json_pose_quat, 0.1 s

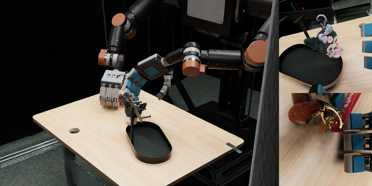R 474 -185 5, -1 0 -100, -99 -14 0, 10, tips -100 -72 131, -86 -90 120, -61 -106 117, -34 -120 111. L 480 47 141, 63 50 -59, 56 -82 -10, 86, tips -102 52 142, -126 157 144, -95 169 143, -64 180 139. Camera 1582 1262 917, -59 -69 -42, -76 65 0
{"right": {"position": [0.474, -0.185, 0.005], "rotation": [0.001, 0.753, -0.658, -0.003], "gripper": 0.010, "thumb": [-0.100, -0.072, 0.131], "index": [-0.086, -0.090, 0.120], "middle": [-0.061, -0.106, 0.117], "ring": [-0.034, -0.120, 0.111]}, "left": {"position": [0.480, 0.047, 0.141], "rotation": [0.174, -0.858, -0.244, -0.418], "gripper": 0.086, "thumb": [-0.102, 0.052, 0.142], "index": [-0.126, 0.157, 0.144], "middle": [-0.095, 0.169, 0.143], "ring": [-0.064, 0.180, 0.139]}}

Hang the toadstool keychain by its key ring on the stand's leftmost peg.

{"right": {"gripper": 0.012, "index": [-0.085, -0.090, 0.120], "middle": [-0.061, -0.106, 0.116]}, "left": {"position": [0.478, 0.046, 0.141], "rotation": [0.174, -0.858, -0.242, -0.417], "gripper": 0.089, "thumb": [-0.101, 0.052, 0.142]}}
